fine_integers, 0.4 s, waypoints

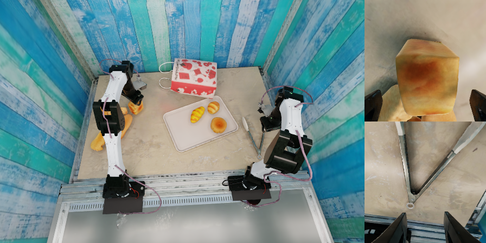R 219 -404 136, -1 0 -100, 22 -98 -1, 34. L 466 269 100, 6 0 -100, -66 -75 -4, 80. Camera -190 11 980, 49 -1 -87, -5 -100 -2
21870,-40425,13630,-31170,-3411,168,3363,46554,26861,10010,-29206,11063,-876,8035

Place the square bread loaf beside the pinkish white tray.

21841,-40441,13625,-31178,-3431,173,3380,46085,26965,4787,-29348,11334,65,7958
